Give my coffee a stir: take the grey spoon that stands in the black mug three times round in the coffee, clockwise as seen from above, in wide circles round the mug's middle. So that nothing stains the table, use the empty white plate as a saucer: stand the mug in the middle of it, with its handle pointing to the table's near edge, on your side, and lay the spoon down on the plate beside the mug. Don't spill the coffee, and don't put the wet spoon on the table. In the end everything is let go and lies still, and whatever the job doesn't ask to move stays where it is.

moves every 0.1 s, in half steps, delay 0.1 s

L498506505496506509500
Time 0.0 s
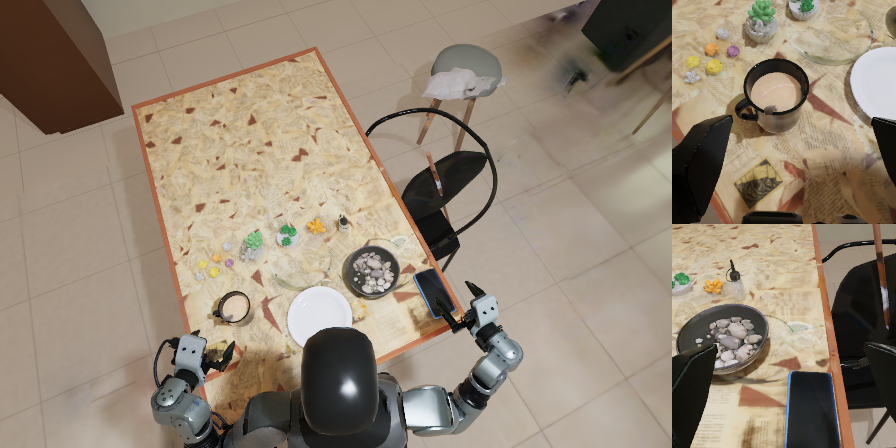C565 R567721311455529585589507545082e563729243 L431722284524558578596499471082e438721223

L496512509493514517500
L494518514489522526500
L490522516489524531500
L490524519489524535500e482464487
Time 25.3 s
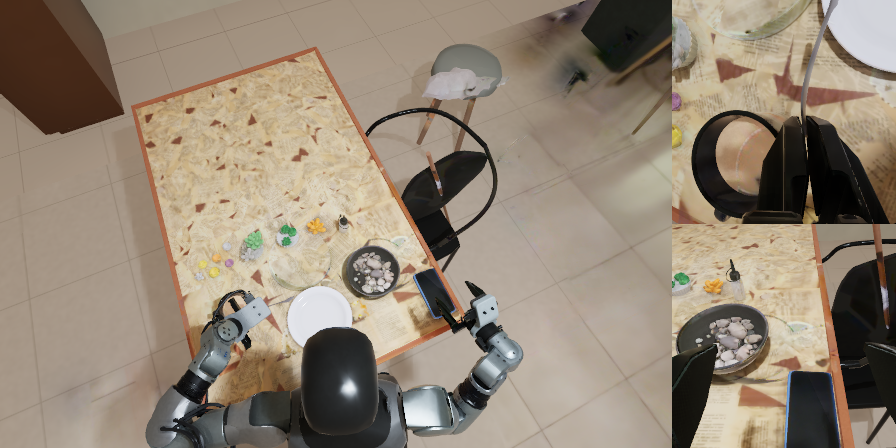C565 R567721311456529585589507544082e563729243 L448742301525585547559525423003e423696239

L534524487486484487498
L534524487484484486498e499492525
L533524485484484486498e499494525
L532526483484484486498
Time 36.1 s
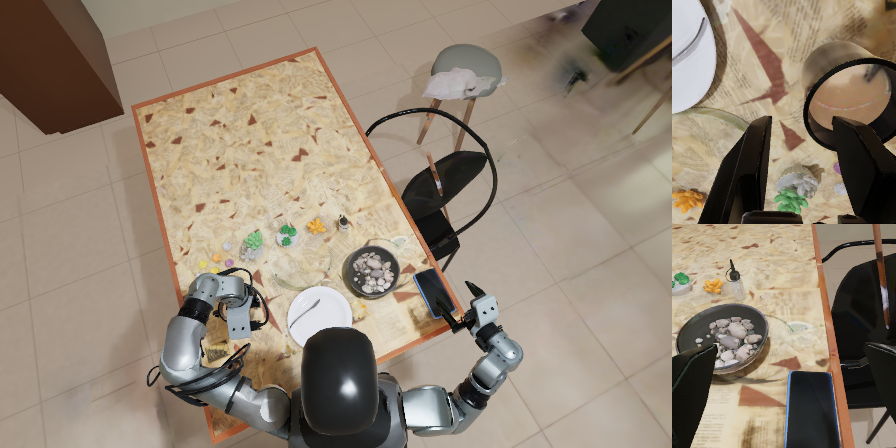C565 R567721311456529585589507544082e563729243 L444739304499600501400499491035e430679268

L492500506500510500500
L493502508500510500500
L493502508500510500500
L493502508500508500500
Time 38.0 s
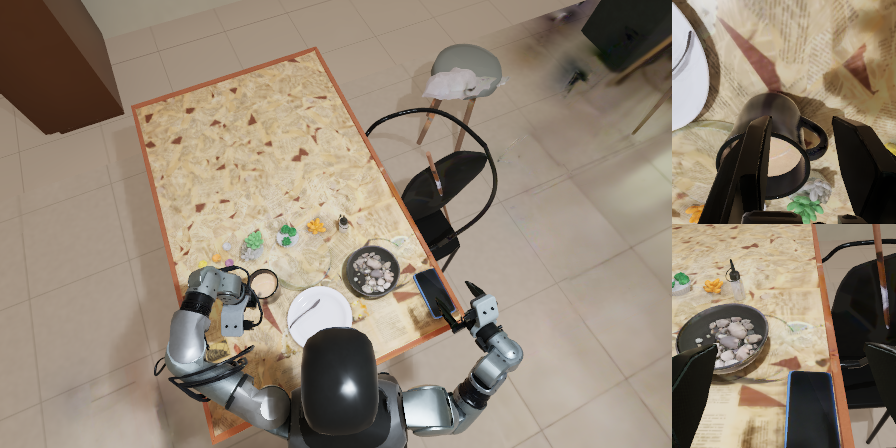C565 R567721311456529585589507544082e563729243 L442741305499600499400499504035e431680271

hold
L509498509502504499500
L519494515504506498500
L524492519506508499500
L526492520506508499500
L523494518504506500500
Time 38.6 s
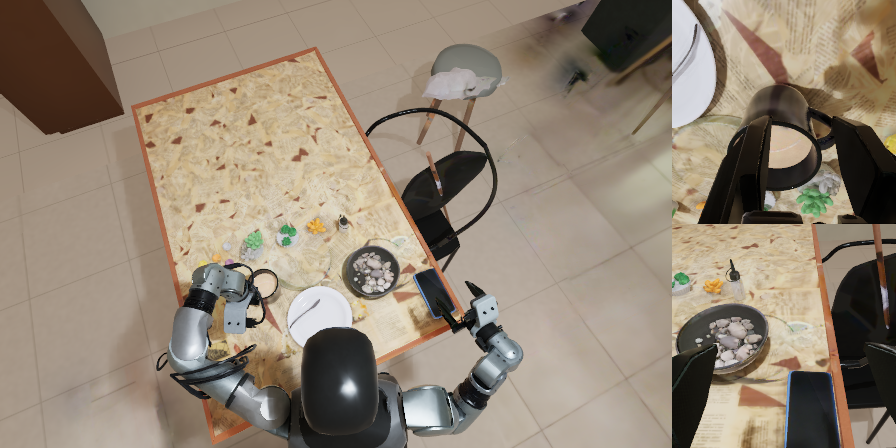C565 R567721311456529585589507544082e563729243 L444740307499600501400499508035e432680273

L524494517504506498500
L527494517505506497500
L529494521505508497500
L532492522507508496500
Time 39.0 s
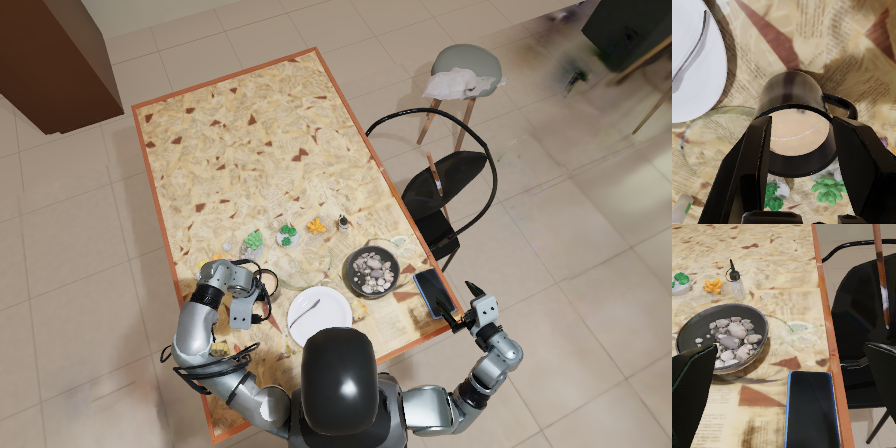C565 R567721311456529585589507544082e563729243 L448739310499600504401498513035e434680275

L530492523507508496500
L523494518505506497500
L524500519505506497500
L522504520506506499500
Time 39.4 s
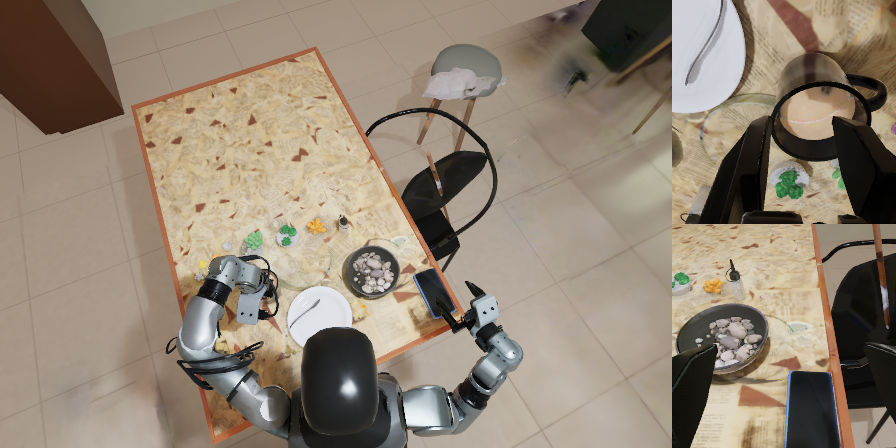C565 R567721311456529585589507544082e563729243 L453738314501600506402500518035e436680278

L524508524506506499500
L523510522506506499500
L519510519506504499500
L511514512
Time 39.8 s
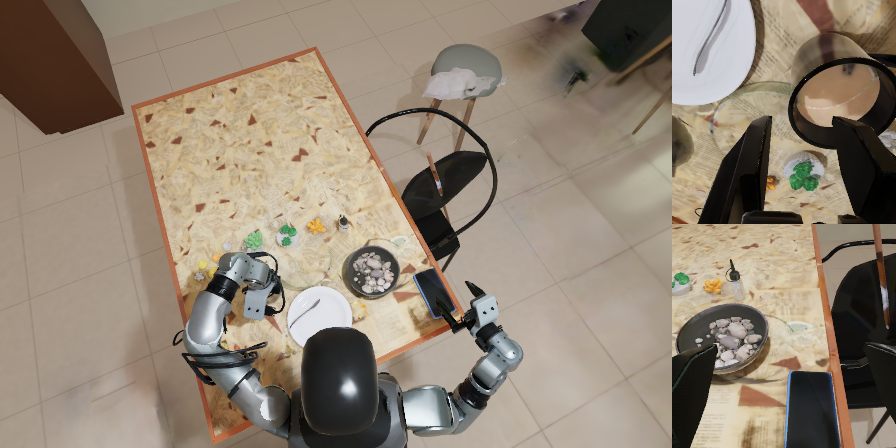C565 R567721311456529585589507544082e563729243 L457739317501600509403499522035e438681280

L506520508
L503522505
L502520504
L502518504
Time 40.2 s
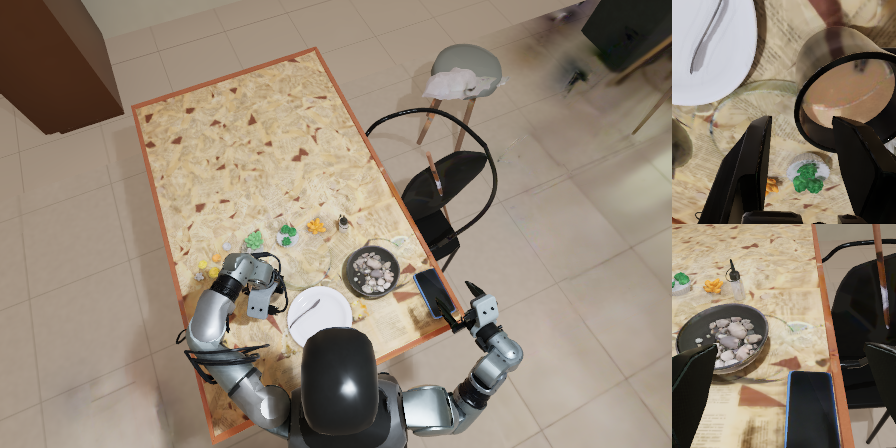C565 R567721311456529585589507544082e563729243 L458743318502599510403499523035e439682281

L502514504
L504512503
L502512504
L501514502
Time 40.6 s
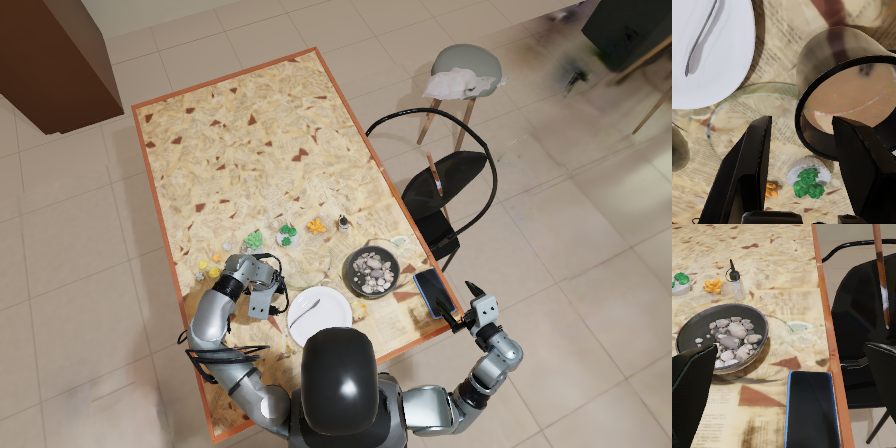C565 R567721311456529585589507544082e563729243 L458745319502599511403499523035e439684281

L501514502
L499512503
L502510504
L502508504
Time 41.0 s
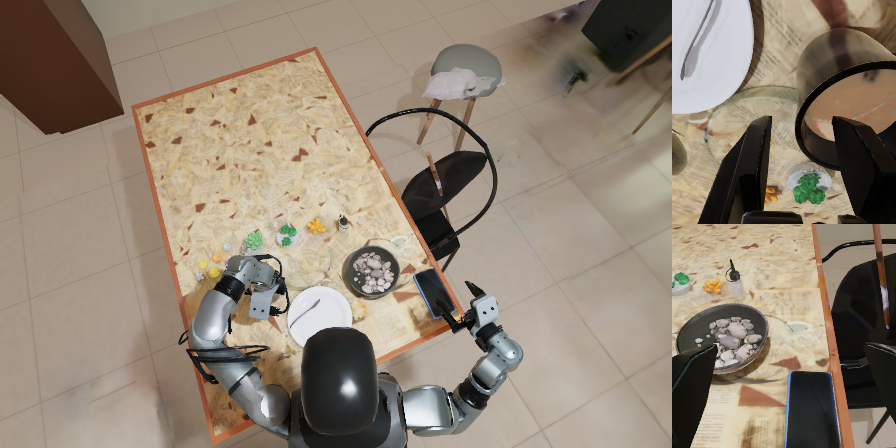C565 R567721311456529585589507544082e563729243 L459747319502599511403499523035e439685282

L501508502
L501508502
L501508502
L501510502
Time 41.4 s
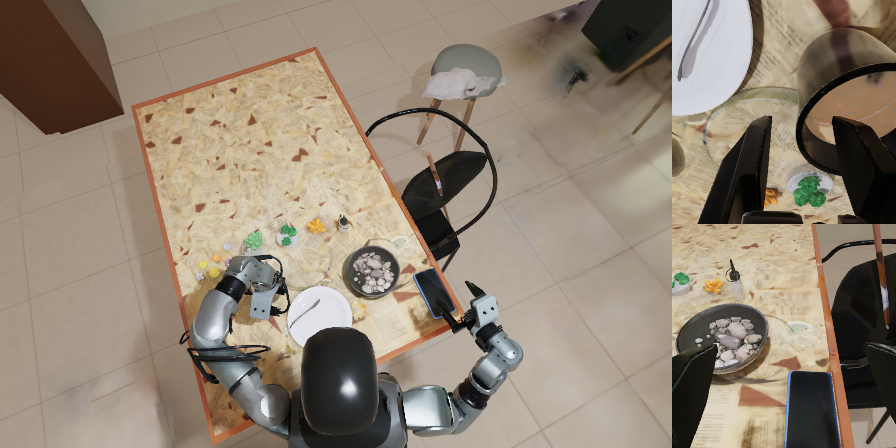C565 R567721311456529585589507544082e563729243 L459748319502599511403499523035e439686282

L501510502
L501510502
L499508503
L499508503
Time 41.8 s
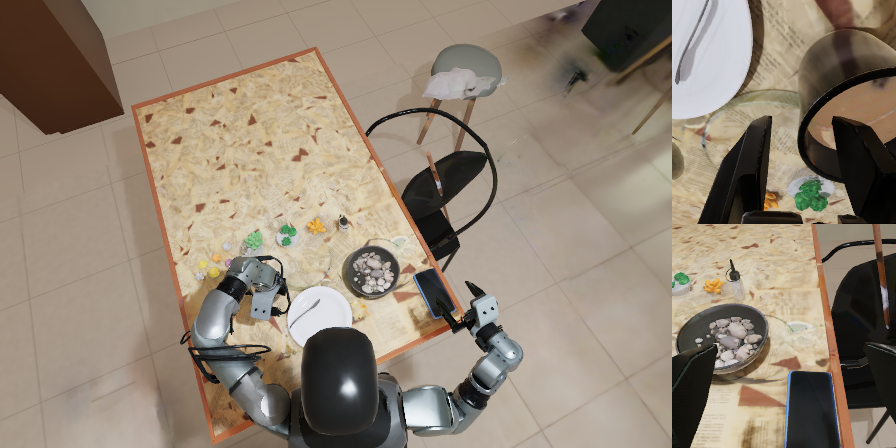C565 R567721311456529585589507544082e563729243 L459750319502599511403499523035e439686282

L499508503
L501506502
L501504502
hold
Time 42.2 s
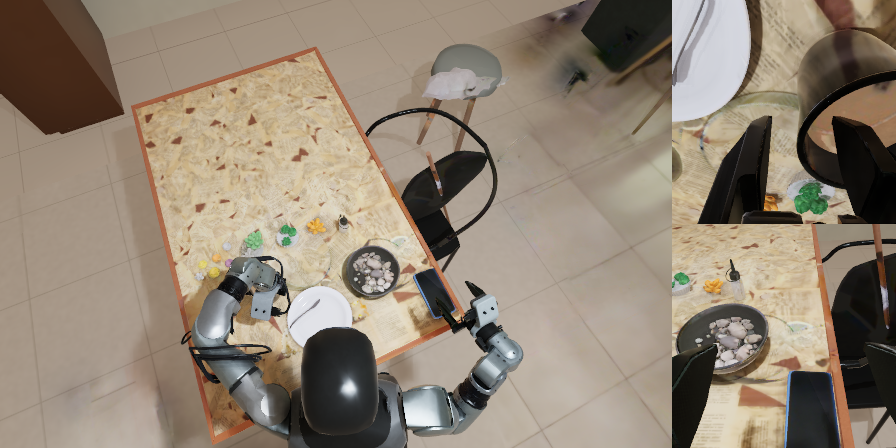C565 R567721311456529585589507544082e563729243 L459751319502599511403499523035e439687283

hold
hold
L500502500499500498465
L500502500499500498465
L500500500500500500480
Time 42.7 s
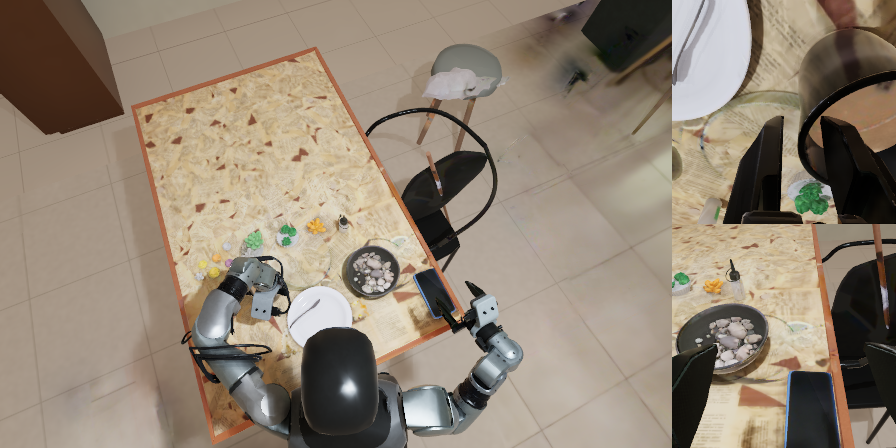C565 R567721311456529585589507544082e563729243 L459751320502599511403500523013e440687283

hold
hold
hold
L502490499499496503496
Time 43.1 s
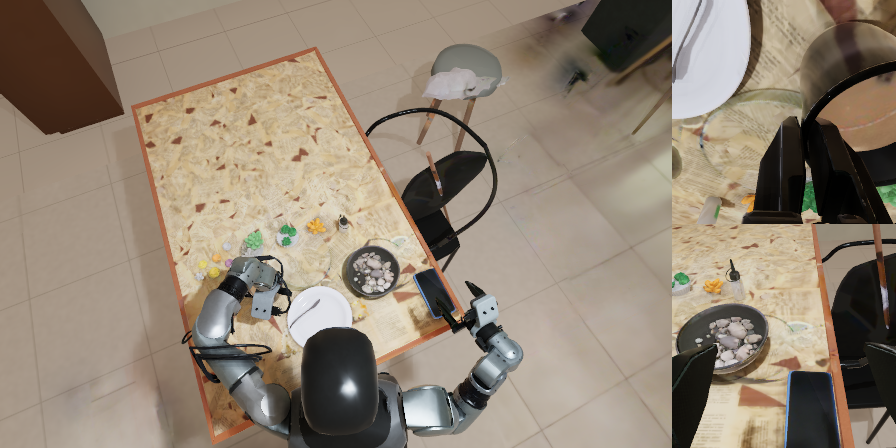C565 R567721311456529585589507544082e563729243 L459751320502599511403500523005e440687283

L506478499499492503496
L511468499499488503496
L513470504503492501496
L517468507504486500496
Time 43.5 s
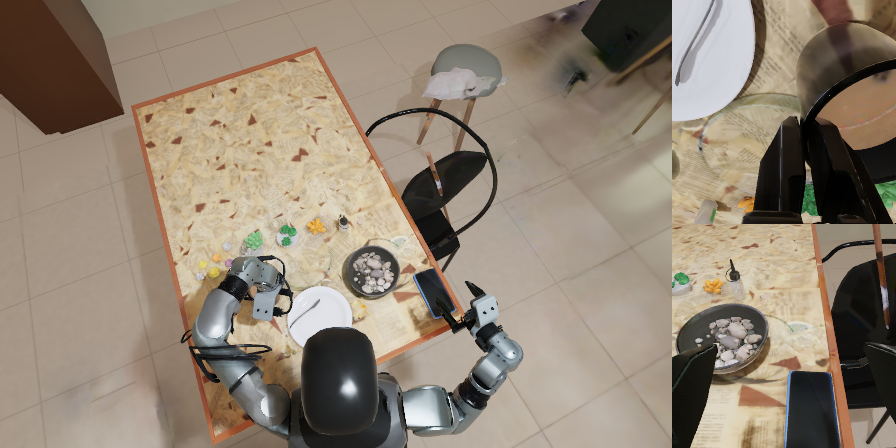C565 R567721311456529585589507544082e563729243 L459749318499600509402498520005e440686283

L517468507505480502496
L524462508504474500496
L522468507504478500496
L523470506503474501496
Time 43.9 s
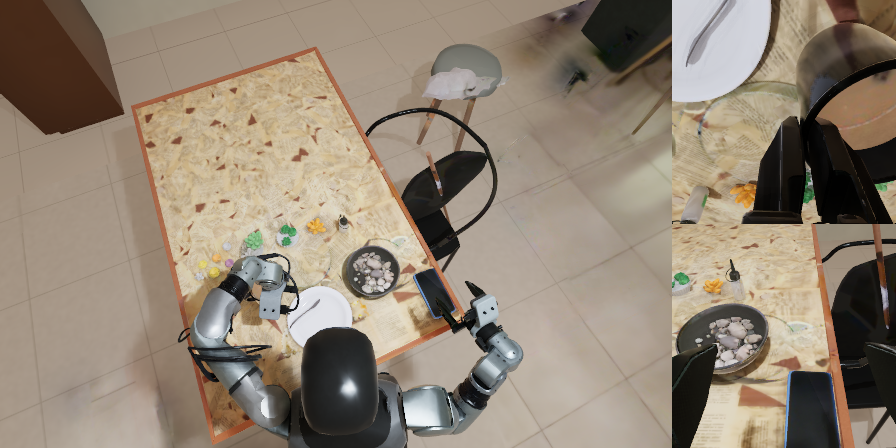C565 R567721311456529585589507544082e563729243 L462745319496599510400495509005e440684282

L528472506503468501496
L528474506502470499496
L531480504504466498496
L530482505504460500496
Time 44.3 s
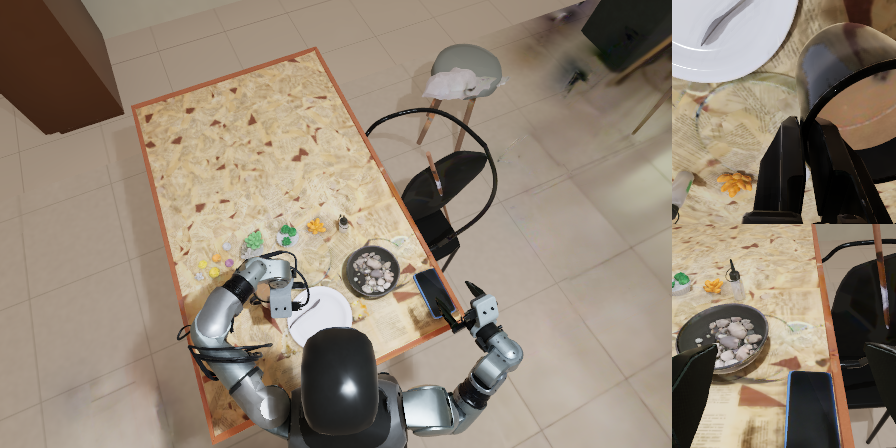C565 R567721311456529585589507544082e563729243 L465742319494599509400494492005e441683283

L534484505504454500496
L536484504502452499496
L533486503502450499496
L533486503504450498496
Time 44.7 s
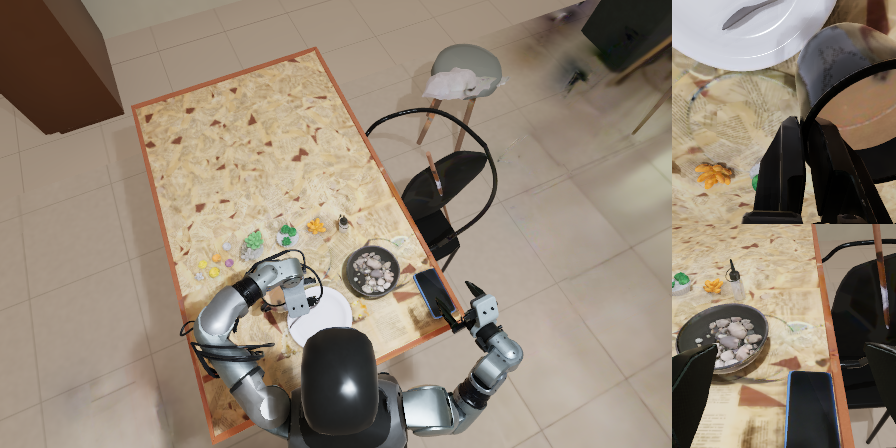C565 R567721311456529585589507544082e563729243 L470742318490599507406493467005e442682284

L533486503504450498496
L534484500504452498496
L533484499504452500496
L532484497504452500496
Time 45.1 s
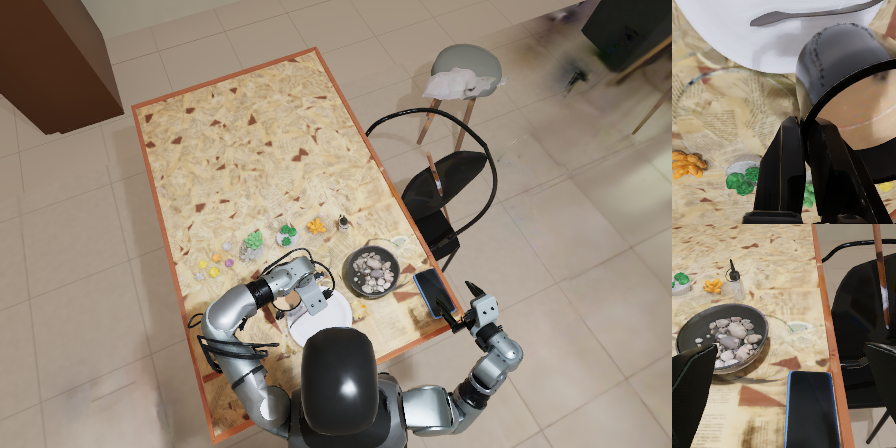C565 R567721311456529585589507544082e563729243 L475742317488599504419493442005e446683286

L531486495504450498496
L530486493504450498496
L532486492504452498496
L531484491504454500496
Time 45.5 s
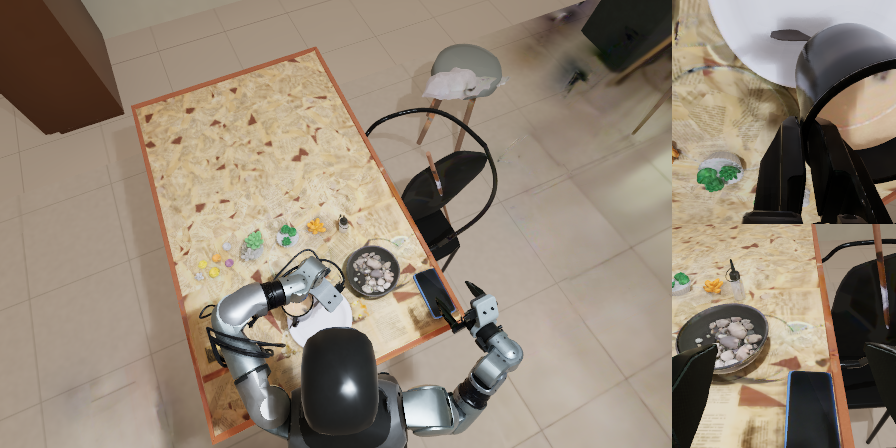C565 R567721311456529585589507544082e563729243 L480742316486599501439493421005e450683289

L522484495504466498496
L518486495504470498496
L520488494504470498496e525484505
L523490492504470498496e531486507
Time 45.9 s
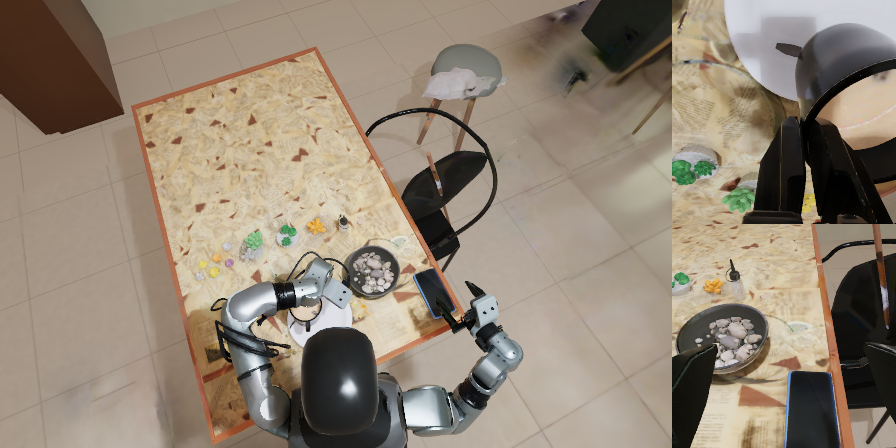C565 R567721311456529585589507544082e563729243 L484742314486599499456493410005e455683291

L513492495502478499496
L507496496500478500496
L511496499503480501496
L516498496502478499496
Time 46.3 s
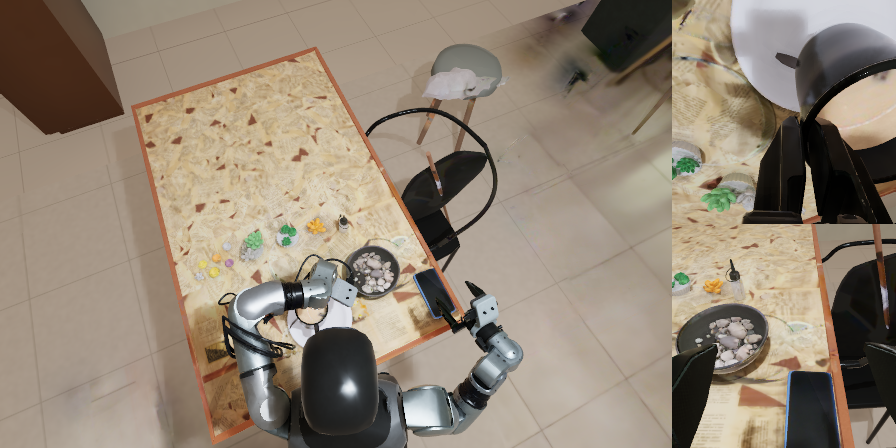C565 R567721311456529585589507544082e563729243 L486742312485599498469493405005e458683292

L514498497504478498496
L512496498504482498496
L511498499504486498496
L509500500501488497496
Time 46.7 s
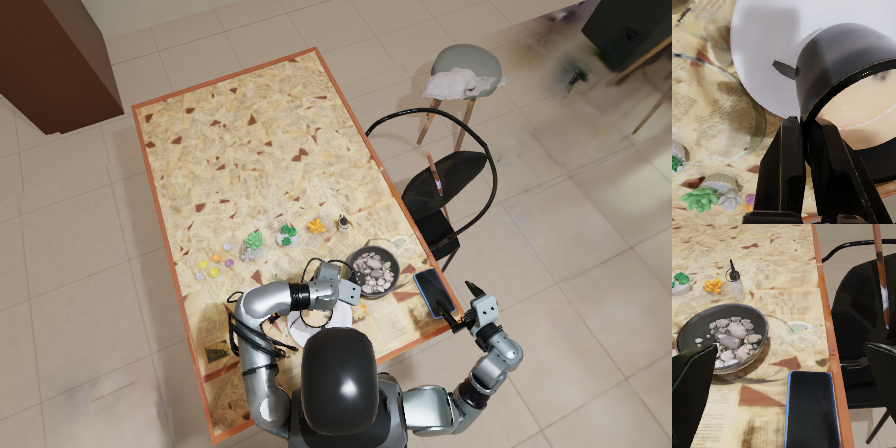C565 R567721311456529585589507544082e563729243 L488743311485599497479494402005e461684293

L507500501501490497496
L505498502502492499496
L505498502504492498496
L507500501502492499496
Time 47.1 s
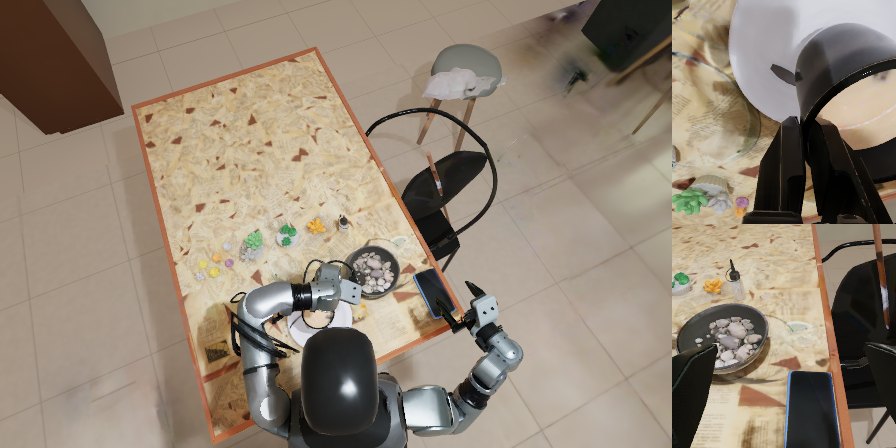C565 R567721311456529585589507544082e563729243 L488744310485599496484494401005e462686293

L507500501501492497496
L507500501501494497496
L505500502502492499496
L507498501502492499496
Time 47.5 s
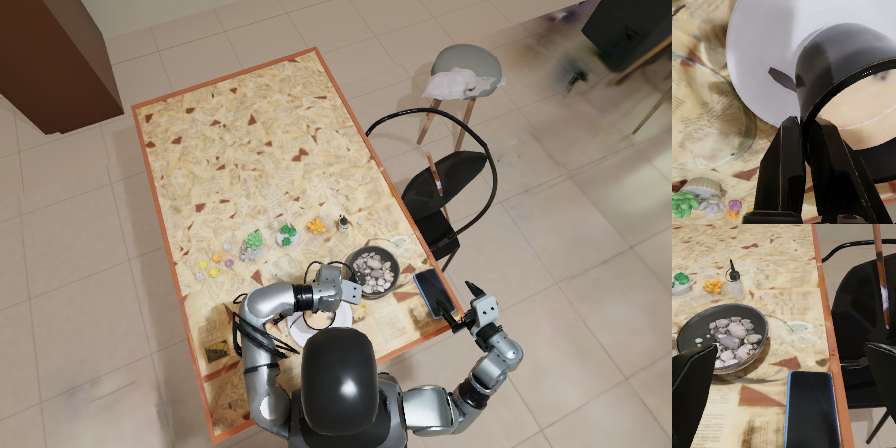C565 R567721311456529585589507544082e563729243 L489746310486599495488494401005e462687293

L507498501502492499496
L507500501504492498496
L507500501504494498496
L507496501e504490500
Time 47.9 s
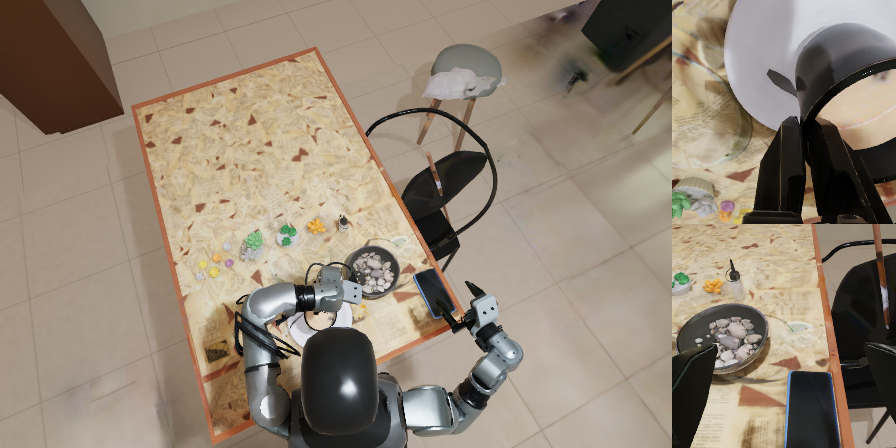C565 R567721311456529585589507544082e563729243 L489747310486599495492494401005e463689293

L505492502e504486500
L505492502
L504494503
L505492504
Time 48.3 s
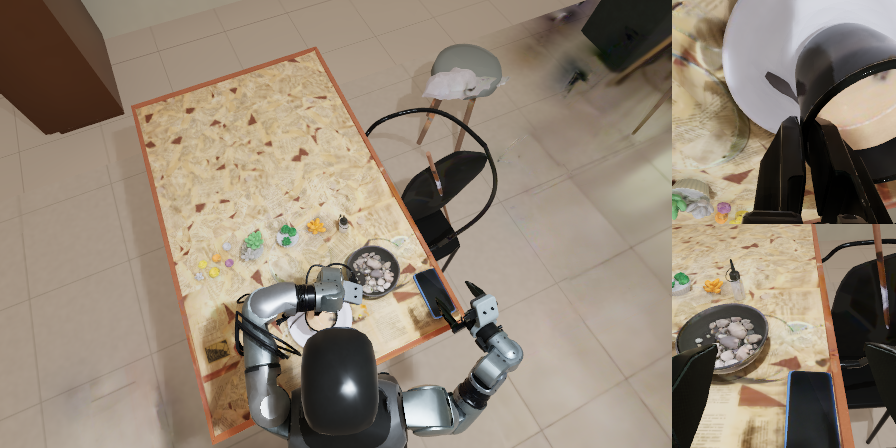C565 R567721311456529585589507544082e563729243 L489747309486599495493494400005e464688293

L504492503
L504496503
L503498501
hold
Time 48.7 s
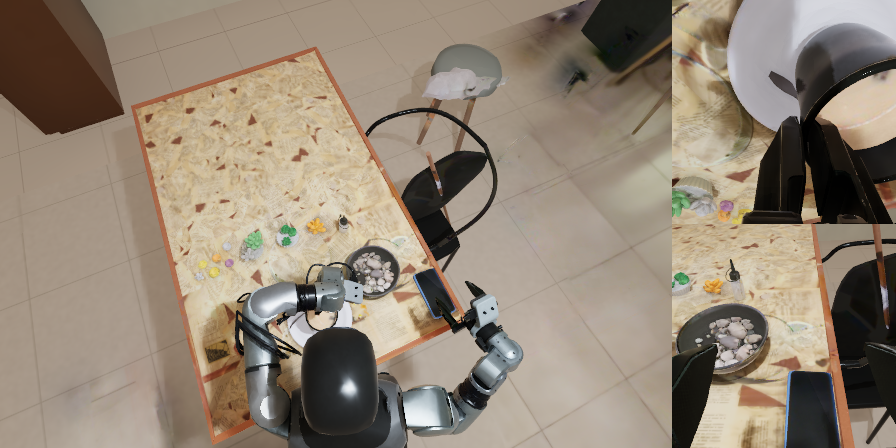C565 R567721311456529585589507544082e563729243 L490747310486599496493495400005e464688293

hold
hold
L498502501499502498496
L497506504499506498496
L497510504500506500496
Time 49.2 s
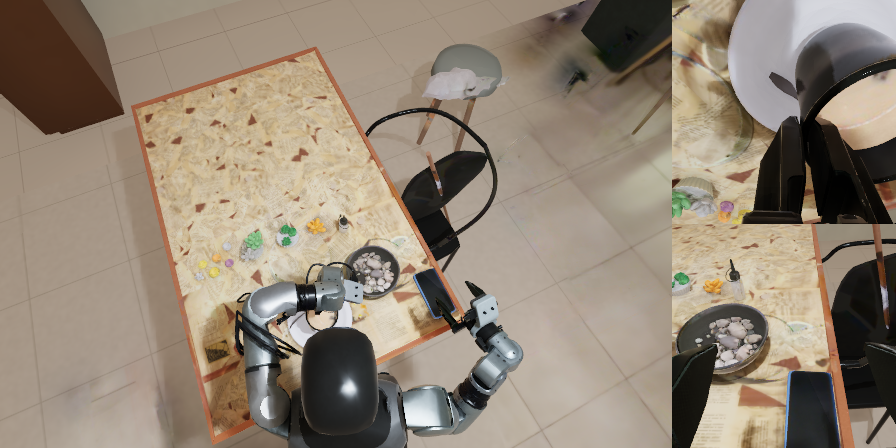C565 R567721311456529585589507544082e563729243 L490746310487599496492495400005e464687293

L496510500499506503496
L494510501
L495512503499506503496
L495512503
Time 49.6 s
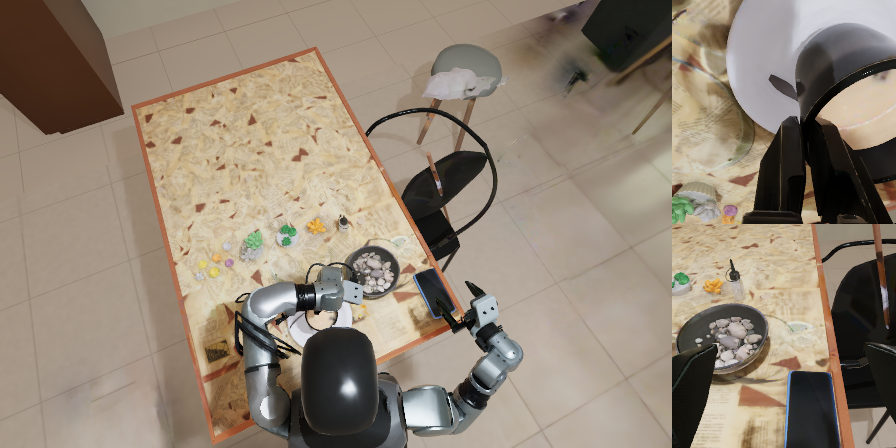C565 R567721311456529585589507544082e563729243 L490747310487599496490494401005e463688293

L495514503501506502496
L495512503
L494512505501506502496
L494512505
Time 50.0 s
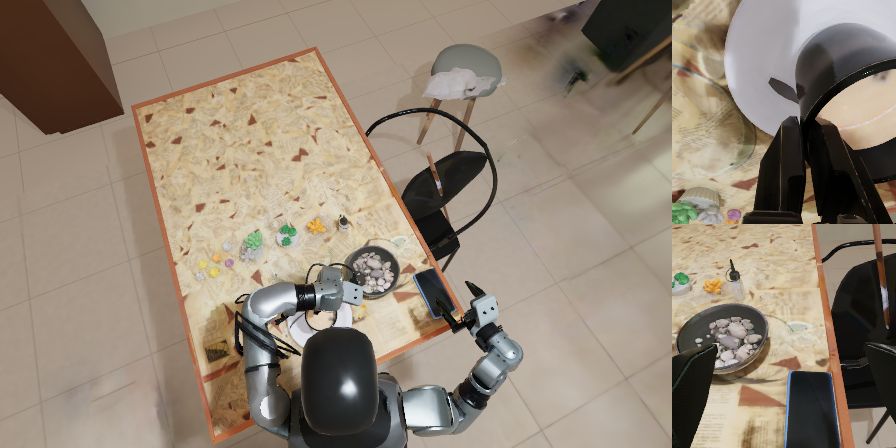C565 R567721311456529585589507544082e563729243 L490749310487599495487494401005e463688293

L492512506
L491512505501504502496
L494512505
L493508504
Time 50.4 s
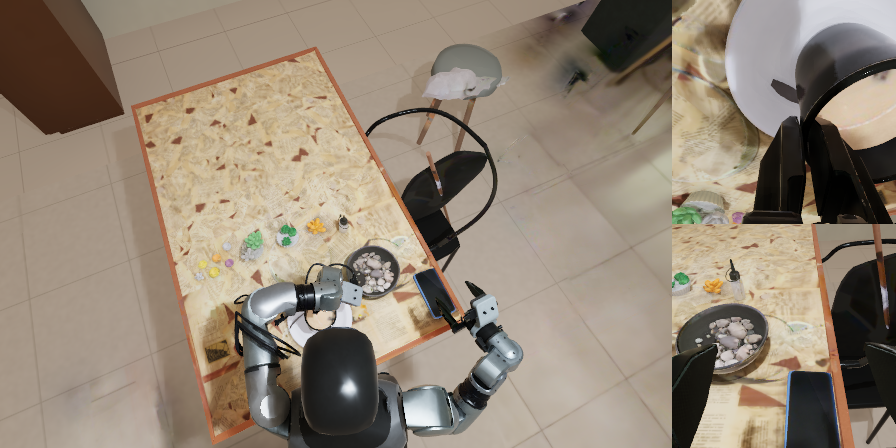C565 R567721311456529585589507544082e563729243 L489750311487599496484493401005e463689293

L495508503
L495508503
L495508503
L495508503
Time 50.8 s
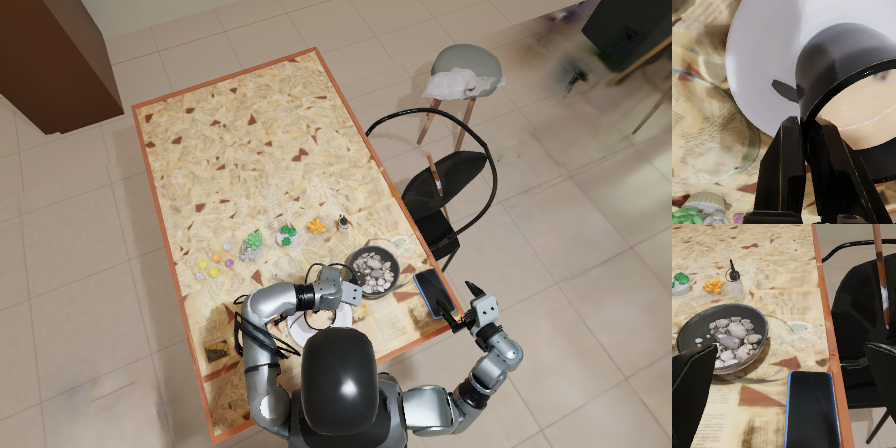C565 R567721311456529585589507544082e563729243 L489750311487599495484493402005e463689293

L494506501
L494506501
L496506500
L496506500
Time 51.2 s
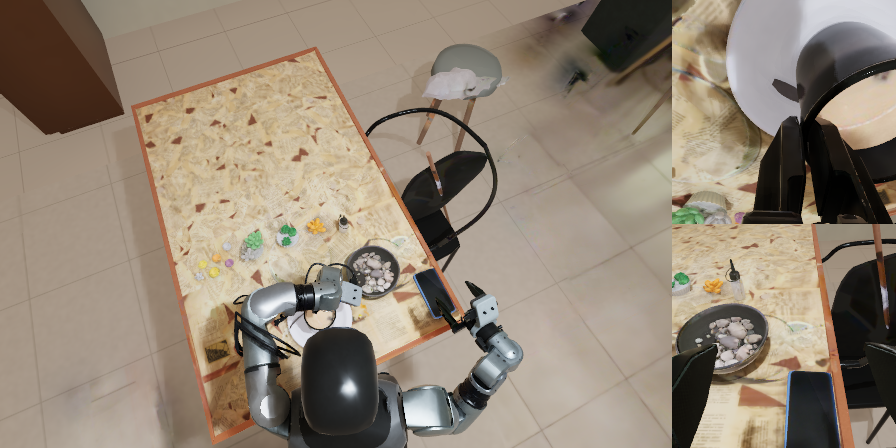C565 R567721311456529585589507544082e563729243 L489750311486599496483494402005e463689293

L497504499
L497504499
L497504499
L497504499
L497504499
L497506499
L497504499
L497504499
L497504499500500500529
L497504499500500500529
L501502497499500498520
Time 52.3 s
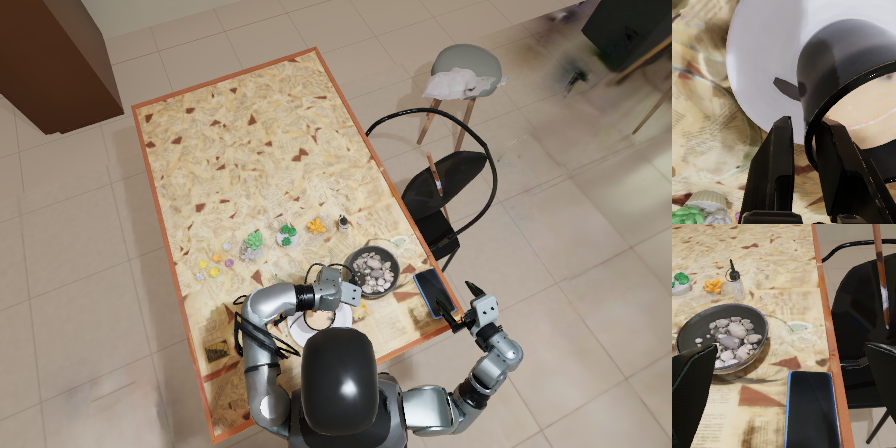C565 R567721311456529585589507544082e563729243 L489751311486599496484494402021e463689293

L504498498
L504496498
L504496498
hold
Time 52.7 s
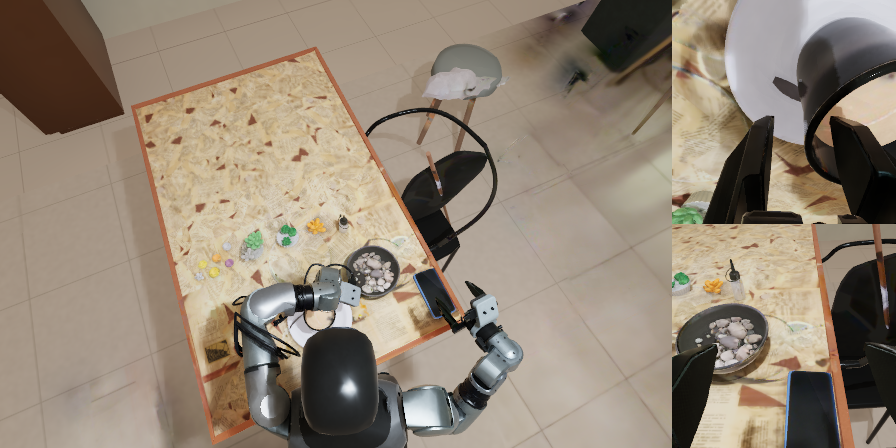C565 R567721311456529585589507544082e563729243 L488751311486599496484494402032e462689293

L502486499
L500474500
L501468497498498501500
L500478496
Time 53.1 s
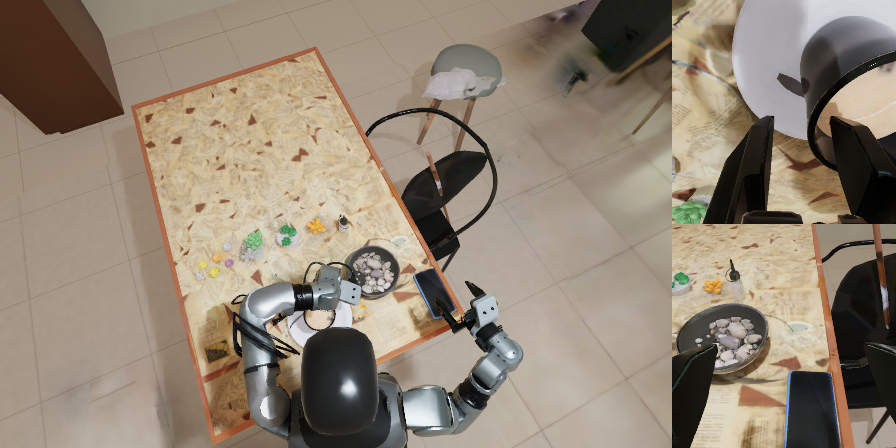C565 R567721311456529585589507544082e563729243 L489748312487599498483496402032e462688293

L495480494498496501511
L489476492497494499511
L487470493497494499506
L488470490497494499500
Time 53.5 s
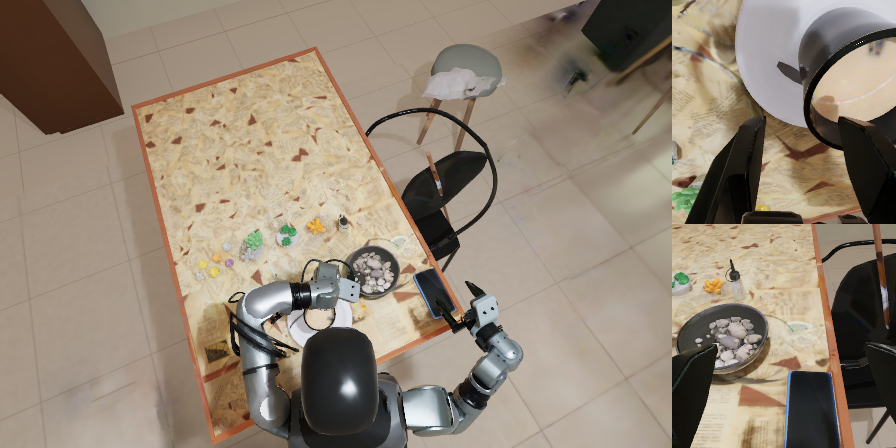C565 R567721311456529585589507544082e563729243 L487744312486599497485495401042e461685293

L488472490
L483478489498494501518
L478480489498492501518
L476482488497490499510
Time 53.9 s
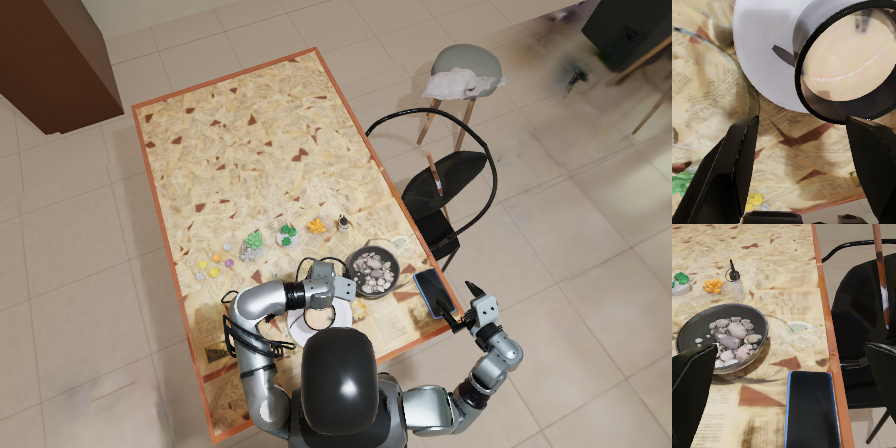C565 R567721311456529585589507544082e563729243 L484739311486599497488495401054e458681291

L474482489497490499500
L476482488497492499500
L476482488498492501500
L481486490498494501500
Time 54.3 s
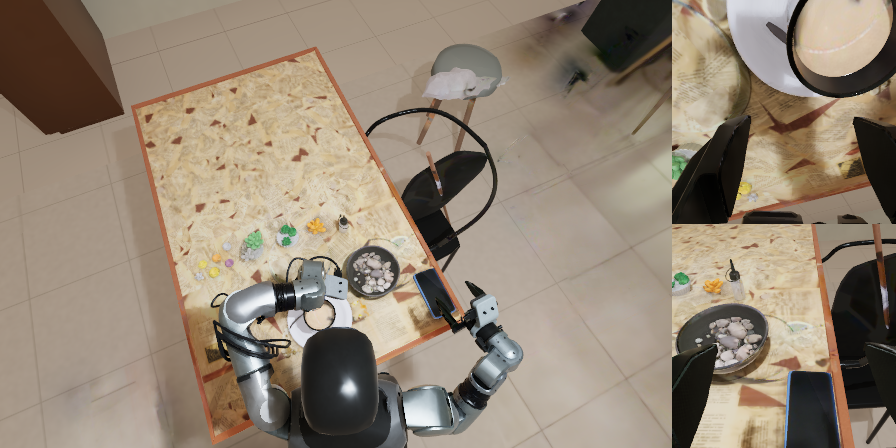C565 R567721311456529585589507544082e563729243 L480736310487599496494495400060e454679290

L483492489497494499522
L481496490497494499522
L481496490497494499512
L485496492498494501500
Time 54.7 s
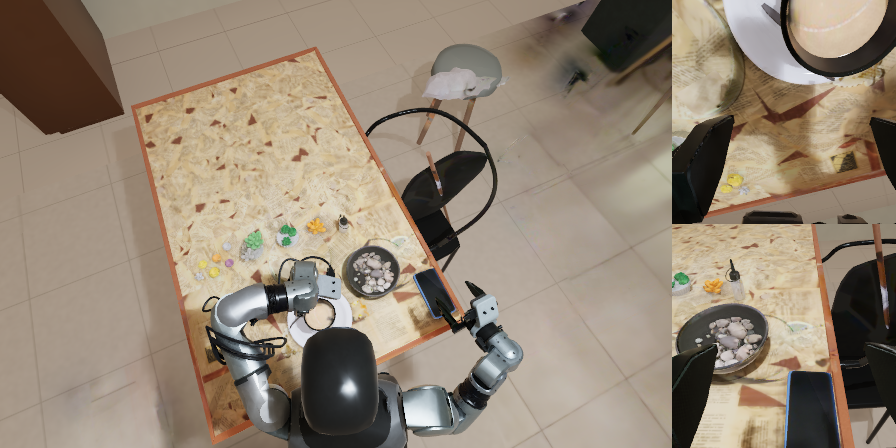C565 R567721311456529585589507544082e563729243 L476734308487599495498495400080e451678288

L485494492
L485496492498494501500
L485498492
L487498493e494486492
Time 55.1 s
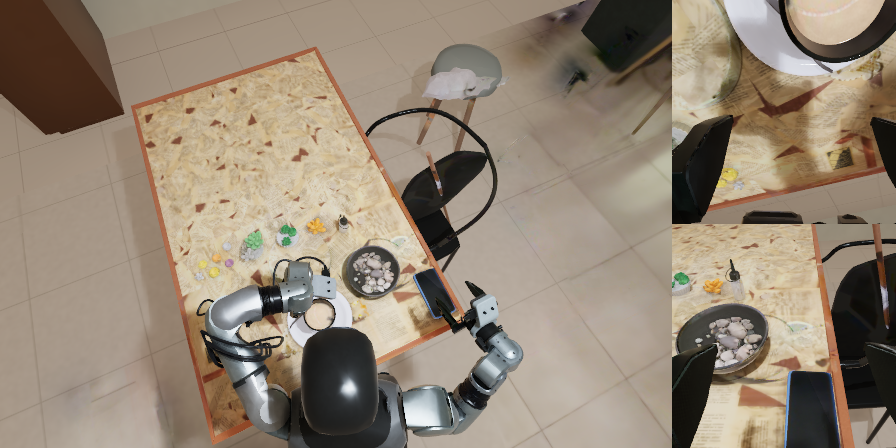C565 R567721311456529585589507544082e563729243 L473733308487599496501496400081e449677287

L489498492498496501500e496486493
L492500493
L489504492497496499500
L490500494
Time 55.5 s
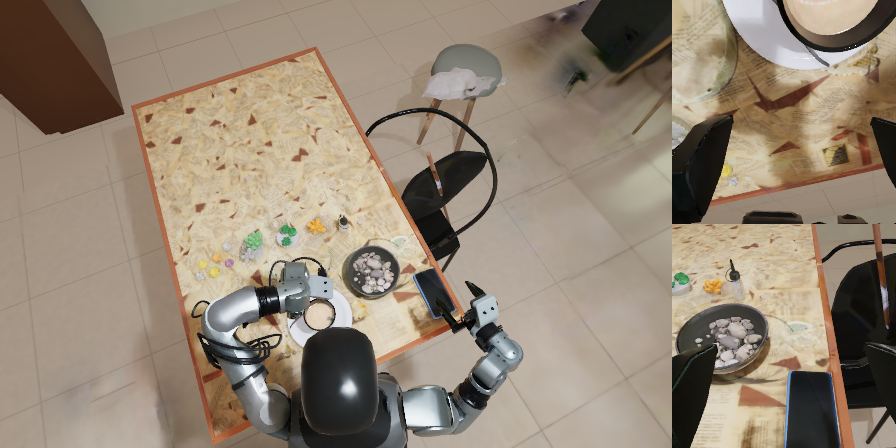C565 R567721311456529585589507544082e563729243 L472733307487599495503495400081e448675285

L491500496497496499500
L493500495
L491500496
L491498496498496501500
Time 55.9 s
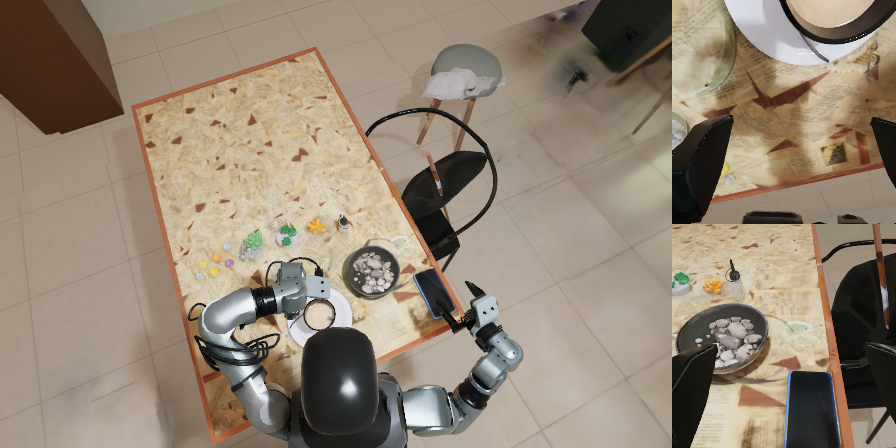C565 R567721311456529585589507544082e563729243 L470733307488599495505495400081e446675285

L493500495
L492500493
L490500494
L490498494498496501500
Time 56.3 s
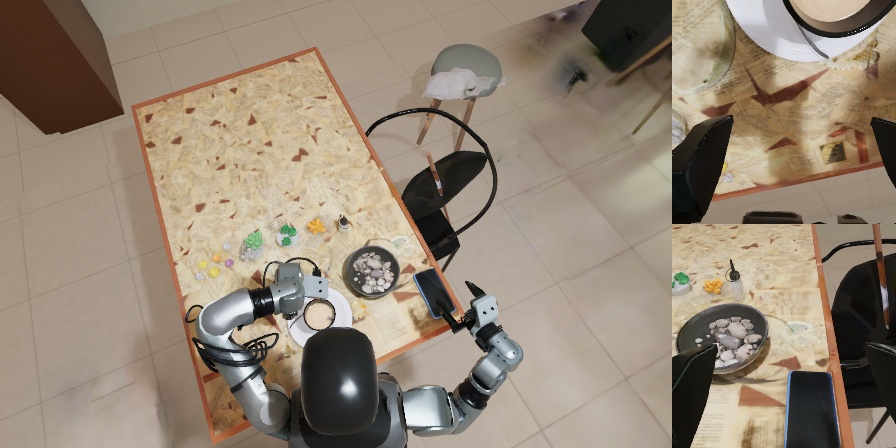C565 R567721311456529585589507544082e563729243 L469732306488599495505495400081e445674284

L494500497e502488495
L495500496e503488496
L498504496
L500506496
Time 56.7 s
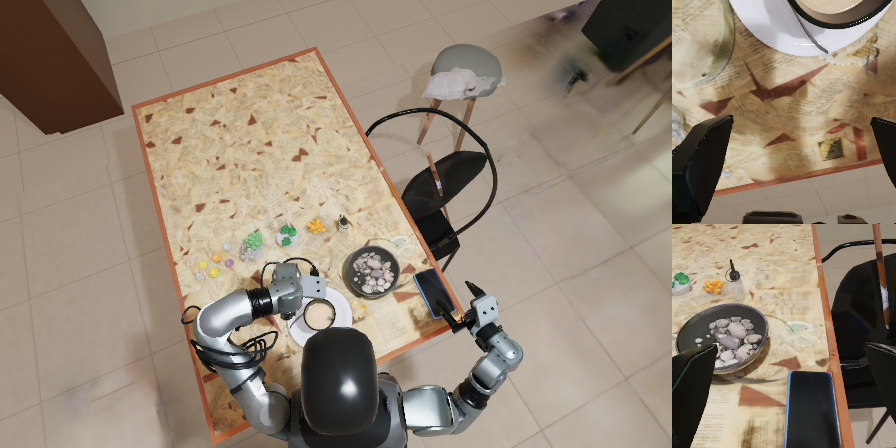C565 R567721311456529585589507544082e563729243 L468732306488599495507496400081e445673283

hold
hold
hold
hold
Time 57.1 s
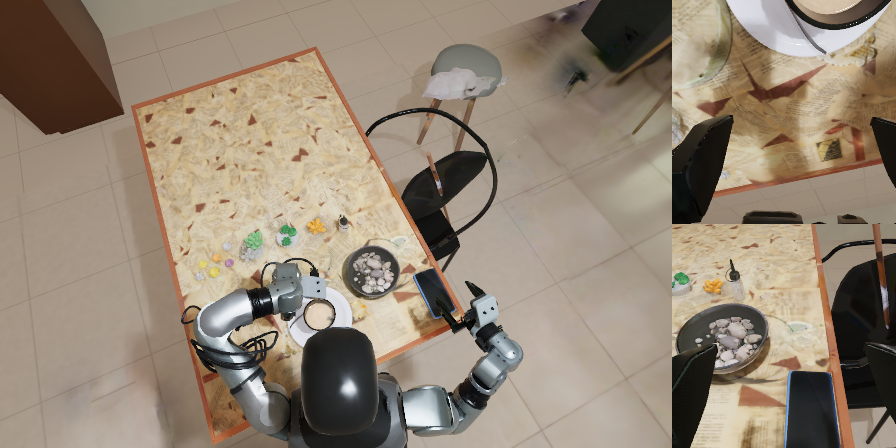C565 R567721311456529585589507544082e563729243 L468732306488599494507495400081e445673283

hold
hold
hold
hold
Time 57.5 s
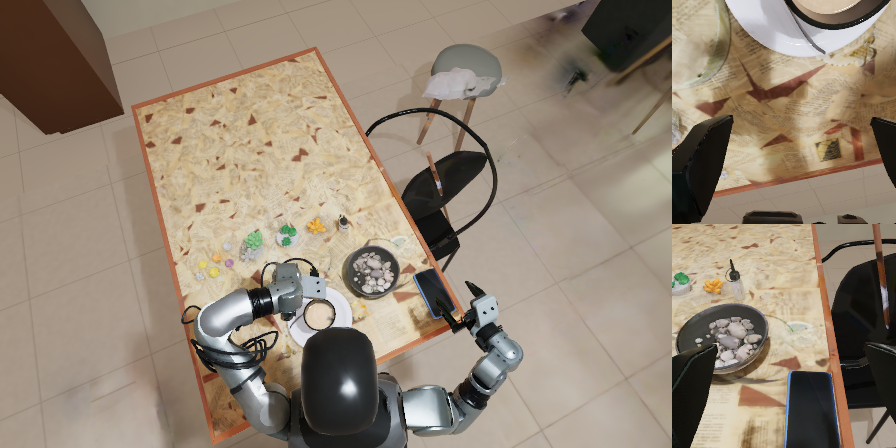C565 R567721311456529585589507544082e563729243 L468732306488599494507494400081e445673283

hold
hold
hold
hold
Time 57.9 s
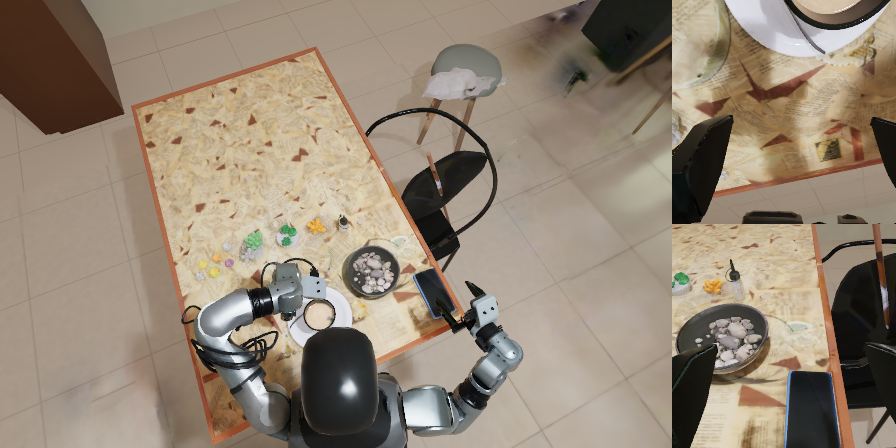C565 R567721311456529585589507544082e563729243 L468732306488599494507494400081e445673283

hold
hold
hold
hold
